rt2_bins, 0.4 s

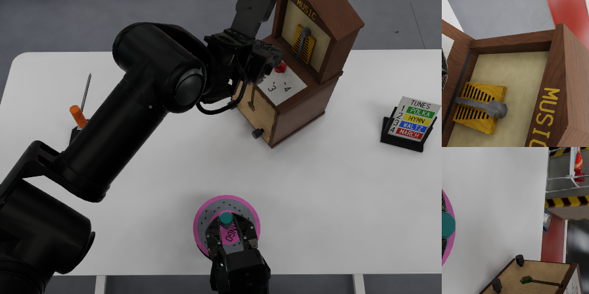R 337 -9 147, 87 17 -46, 19 -98 -1, 24. L 662 -104 223, 64 -46 -61, -57 -82 1, 0. Camera 139 -4 858, 44 1 -90, 0 -100 -1

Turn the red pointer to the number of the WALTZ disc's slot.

0 128 128 128 128 128 128 255 129 129 128 129 128 128 255
